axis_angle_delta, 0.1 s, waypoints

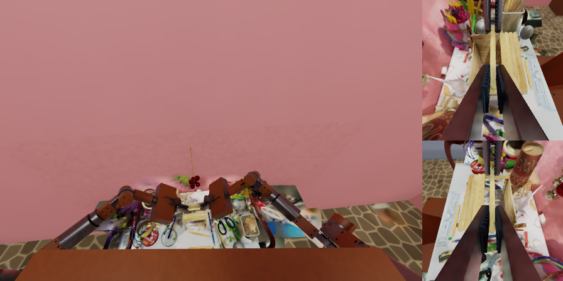R 374 32 153, -5 68 -73, 100 8 0, 7. L 368 123 147, 5 -74 -67, -100 -8 0, 7. Base. Camera 55 1 871, 75 -1 -66, -1 -100 1

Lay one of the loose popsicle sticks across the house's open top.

right position: 0.1 0.1 -0.2; gripper: 0.3
left position: 0.1 0.1 -0.2; rotation: 0.03 0.89 -0.45 0.2; gripper: 0.2
base: 0.0 0.0 0.0
